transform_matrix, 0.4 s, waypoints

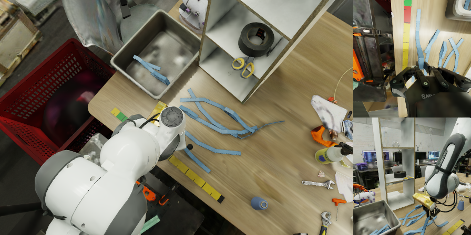R 384 45 162, 0 1 -100, 100 9 0, 19. Camera 224 -94 1320, 19 15 -97, 64 -77 1
matrix: -0.091 0.996 -0.002 0.384 0.996 0.091 0.007 0.045 0.007 -0.001 -1.000 0.162; gripper: 0.019

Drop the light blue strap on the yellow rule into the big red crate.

matrix: -0.217 0.976 -0.001 0.349 0.976 0.217 -0.003 0.184 -0.002 -0.002 -1.000 0.281; gripper: 0.000
